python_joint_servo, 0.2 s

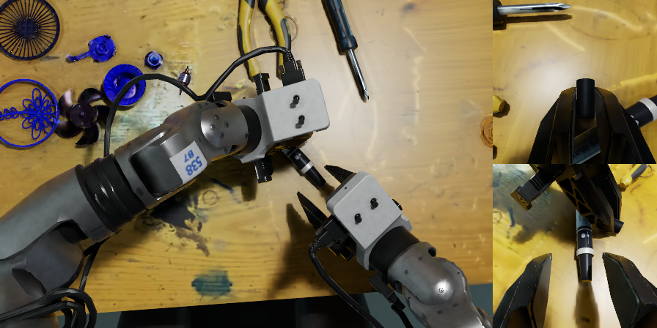R joints 22 -33 14 -37 12 24 17, 176 -98 45, 63 52 -58, 64 -77 0, 38. L joints -53 22 -59 6 -28 45 -20, 245 -89 15, 9 -68 -73, -98 -17 3, 13. Camera 155 -5 721, 7 -2 -100, -7 -100 2
right.servo_j([0.392, -0.577, 0.253, -0.654, 0.209, 0.419, 0.303])
right.gripper.move(0.038)
left.servo_j([-0.923, 0.381, -1.028, 0.101, -0.489, 0.784, -0.357])
left.gripper.move(0.013)

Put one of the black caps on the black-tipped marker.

right.gripper.move(0.037)
left.servo_j([-0.962, 0.414, -0.989, 0.040, -0.528, 0.822, -0.394])
left.gripper.move(0.000)
